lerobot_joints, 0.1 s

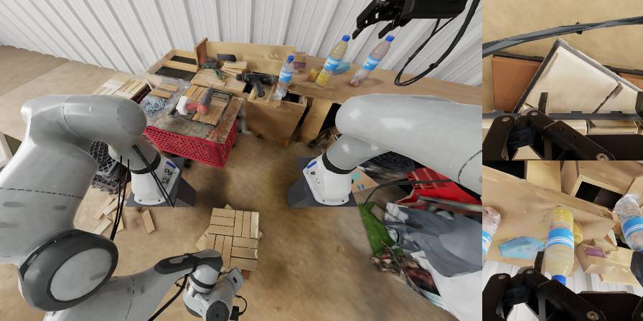R joints -4 -63 -7 -161 -2 126 -7, 348 -438 780, 46 1 -89, -1 100 0, 88. L joints -1 -93 -148 -81 -71 147 -105, -439 69 61, 11 -1 -99, 10 99 0, 88. Camera -261 1 987, 48 0 -88, 0 -100 0
{"right_j1.pos": -3.6, "right_j2.pos": -62.7, "right_j3.pos": -6.7, "right_j4.pos": -161.1, "right_j5.pos": -2.2, "right_j6.pos": 125.5, "right_j7.pos": -7.1, "right_grip.pos": 100, "left_j1.pos": -1.0, "left_j2.pos": -93.2, "left_j3.pos": -148.1, "left_j4.pos": -81.2, "left_j5.pos": -71.2, "left_j6.pos": 146.6, "left_j7.pos": -104.7, "left_grip.pos": 100}

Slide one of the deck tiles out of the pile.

{"right_j1.pos": -3.6, "right_j2.pos": -62.7, "right_j3.pos": -6.7, "right_j4.pos": -161.1, "right_j5.pos": -2.2, "right_j6.pos": 125.5, "right_j7.pos": -7.1, "right_grip.pos": 100, "left_j1.pos": -0.6, "left_j2.pos": -92.0, "left_j3.pos": -149.2, "left_j4.pos": -84.0, "left_j5.pos": -72.7, "left_j6.pos": 148.3, "left_j7.pos": -101.5, "left_grip.pos": 100}
